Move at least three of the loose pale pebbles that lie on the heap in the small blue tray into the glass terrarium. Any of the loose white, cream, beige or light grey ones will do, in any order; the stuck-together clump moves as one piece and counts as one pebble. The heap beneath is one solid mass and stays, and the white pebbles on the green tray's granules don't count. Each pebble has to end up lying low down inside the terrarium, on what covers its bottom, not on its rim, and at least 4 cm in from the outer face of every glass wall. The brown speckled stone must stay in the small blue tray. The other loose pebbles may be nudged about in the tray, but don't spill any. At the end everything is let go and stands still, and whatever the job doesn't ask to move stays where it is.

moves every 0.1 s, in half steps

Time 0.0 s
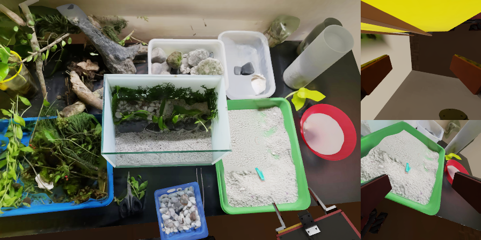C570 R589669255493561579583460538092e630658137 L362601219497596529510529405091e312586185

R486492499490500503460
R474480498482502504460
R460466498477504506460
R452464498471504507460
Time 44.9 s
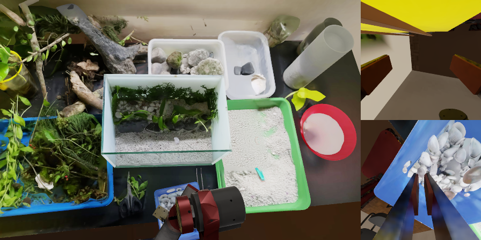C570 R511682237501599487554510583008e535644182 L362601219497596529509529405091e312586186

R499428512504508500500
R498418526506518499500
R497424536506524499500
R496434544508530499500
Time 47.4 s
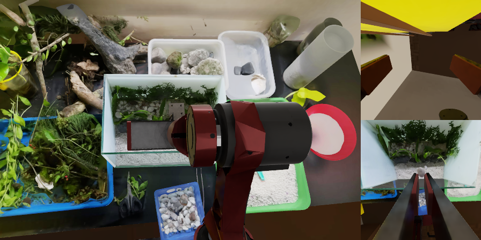C570 R507632287499597526600500506007e526612211 L362601219497596529509529405091e312586186

R496646548486498495500e537534513
R496678538484498497500e543542512
R500690520484500499500e545544510
R504678502484502501500e543540508
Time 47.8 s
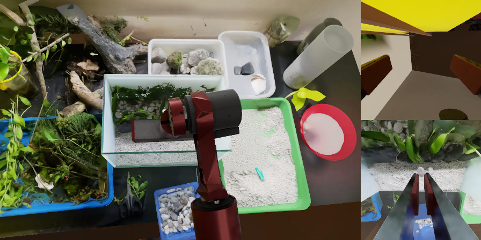C570 R506670293500599514600499506007e534620214 L362601219497596529509529405091e312586186

R505644490484502502500e535530507
R503588488490502503500e522518504
R503534494e506510499
R502506498
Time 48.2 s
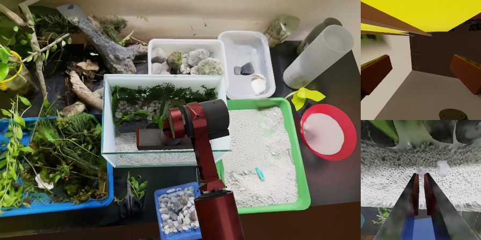C570 R506687291499600508600501505007e538623215 L362601219497596529509529405091e312586186

hold
hold
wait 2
R500500500500500500516
R500500502500500500516
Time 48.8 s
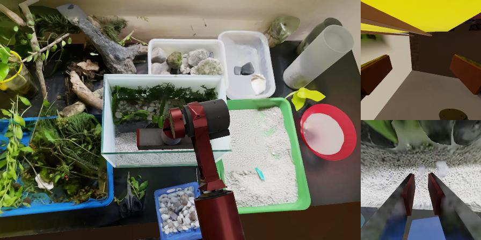C570 R506686291499600508600501505021e538623215 L362601219497596529509529405091e312586186

hold
hold
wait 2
R500484500
R500468500
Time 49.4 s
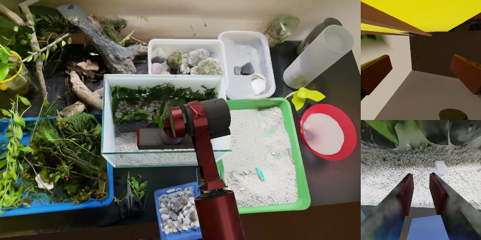C570 R507684291499600508600501505023e538623215 L362601219497596529509529405091e312586186

R500450500
R500436498502500500500
R502420498
R502408496502500500500
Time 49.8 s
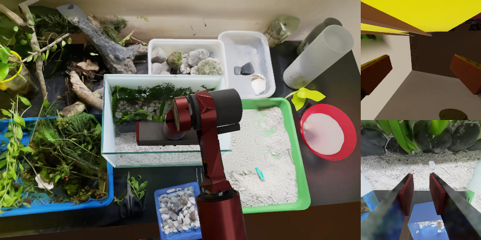C570 R507669291498600508600501504023e536619216 L362601219497596529509529405091e312586186

R502402496502498498488
R503400494498498496488
R503398490495496493500
R505400484491494491500
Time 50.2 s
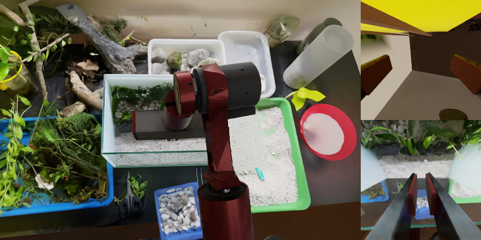C570 R508650289502600507600498506012e534611220 L362601219497596529509529405091e312586186

R506412460489496491500
R506422440489496493500
R507436426491496493500
R507444420491496493500
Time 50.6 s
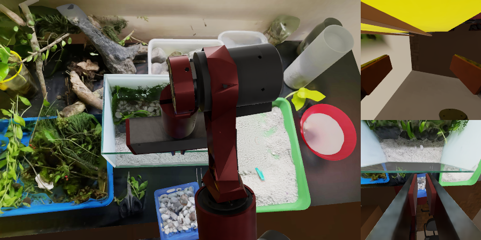C570 R510631275508600498599492511012e530604221 L362601219497596529509529405091e312586186

R505454428490496495500
R504458438492498495500
R505468450494498495500
R504476462494498497500
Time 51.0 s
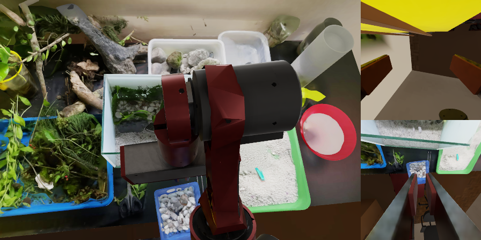C570 R511624264511599492599490513012e528604219 L362601219497596529509529405091e312586186

R502488480e485492489
R500496496e487494491
hold
hold
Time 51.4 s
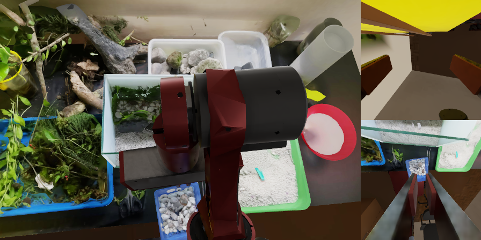C570 R511622261513599491598489513012e526604217 L362601219497596529509529405091e312586186

hold
R502528500496500498500e503514494
R507596493489498491500e510548481
R514674475479494486500e518586461
R521724450471492485500e523606444
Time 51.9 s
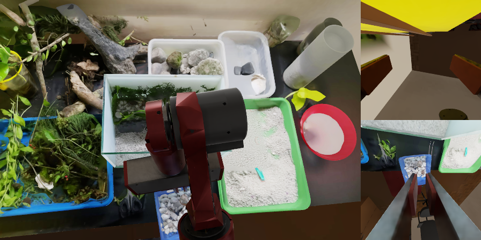C570 R513648258520596481597484518012e528615211 L362601219497596529509529405091e312586186

R523732422469492485500e524604434
R522698412473492487500e522586436
R514626433481494492500e516554455
R507548471492498497500e506520482
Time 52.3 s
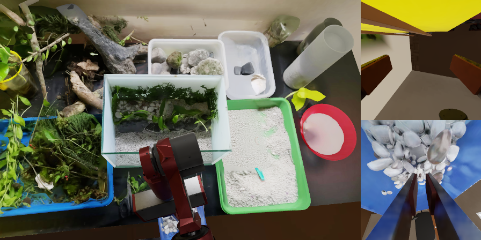C570 R516683243528590466595480526012e532631200 L362601219497596529509529405091e312586186

R502508496
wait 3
R502502500
R504504500
R506504501
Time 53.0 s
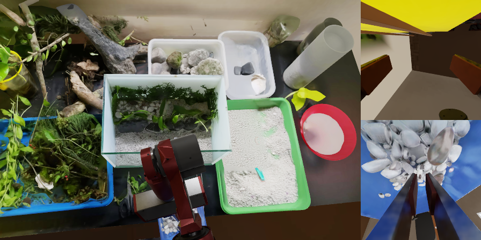C570 R517684243528590466595480526012e532631200 L362601219497596529509529405091e312586186

R506504503
R504504502
R502504500
R502504500
